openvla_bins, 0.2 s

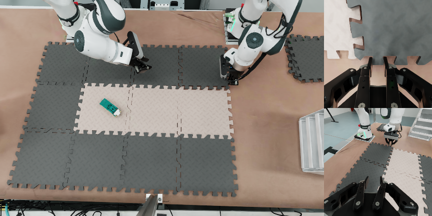R -70 -216 949, 62 5 78, 31 90 -31, 42. L 395 -155 1119, 5 35 94, 4 -94 35, 25. Camera 1041, -1 -32 -95

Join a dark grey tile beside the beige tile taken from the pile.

128 128 128 128 128 128 123 128 128 128 128 128 128 116
